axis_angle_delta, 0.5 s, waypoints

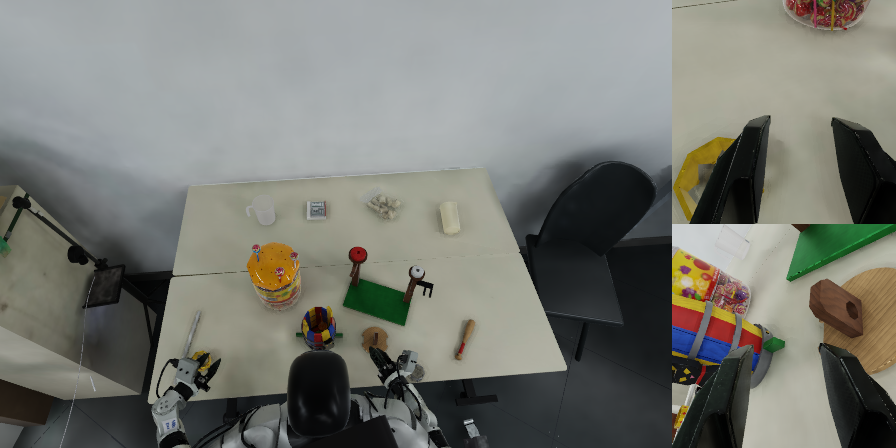R 198 -144 63, 88 43 -23, 6 -57 -82, 35. L 198 321 66, 81 -45 -38, -47 -88 5, 34. Camera -106 -13 1159, 57 -3 -82, -5 -100 0

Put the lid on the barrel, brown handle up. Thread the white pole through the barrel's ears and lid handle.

right position: 0.1 -0.2 -0.2; rotation: -0.93 -0.21 -0.32 17.6; gripper: 3.4
left position: -3.5 10.5 -2.4; rotation: 0.18 0.19 0.97 17.5; gripper: 3.4
